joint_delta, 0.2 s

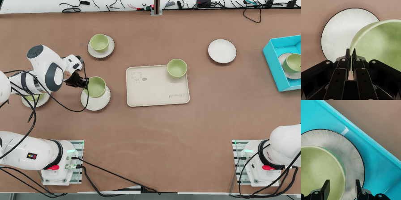R joints -20 24 -19 -120 29 140 -16, 472 -866 83, 13 13 -98, -70 -69 -18, 45. L joints -13 -13 -3 -163 -23 151 3, 347 403 129, -1 -18 -98, 0 -98 18, 6. Camera -39 22 1038, 32 2 -95, 0 -100 -2

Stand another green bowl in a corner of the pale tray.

R494522510511516512491499 L500465492505507464479494
